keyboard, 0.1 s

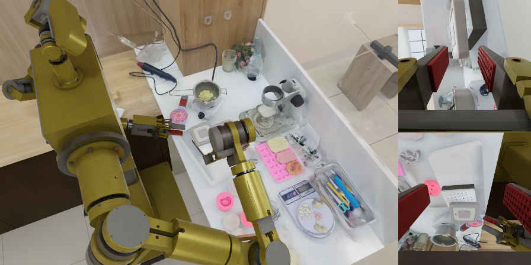R 79 960 510, -12 95 29, -93 0 -38, 82. L -78 1062 691, 97 25 4, -25 97 0, 36. Camera 1178, 0 84 54, 100 0 0

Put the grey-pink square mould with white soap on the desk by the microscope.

L> d6 w2 j1 z2
